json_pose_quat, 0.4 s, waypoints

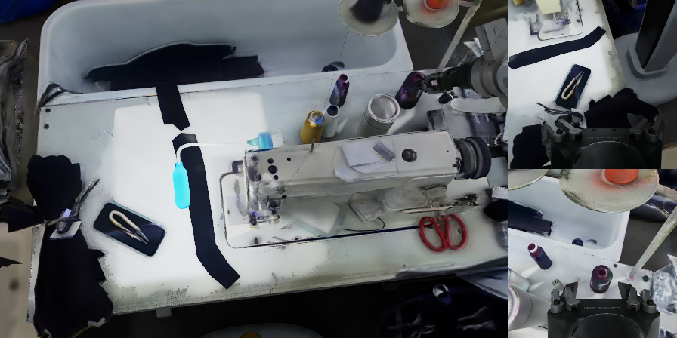R 591 -432 169, 50 13 -86, 26 -97 1, 65. L 330 373 216, -7 -41 -91, -98 18 0, 89. Camera 90 -1 1075, 35 -4 -94, -11 -99 0
{"right": {"position": [0.591, -0.432, 0.169], "rotation": [0.031, -0.955, -0.127, -0.266], "gripper": 0.065}, "left": {"position": [0.330, 0.373, 0.216], "rotation": [0.164, 0.625, -0.751, 0.140], "gripper": 0.089}}

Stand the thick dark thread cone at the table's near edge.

{"right": {"position": [0.597, -0.447, 0.129], "rotation": [0.041, -0.956, -0.164, -0.240]}, "left": {"position": [0.331, 0.373, 0.216]}}
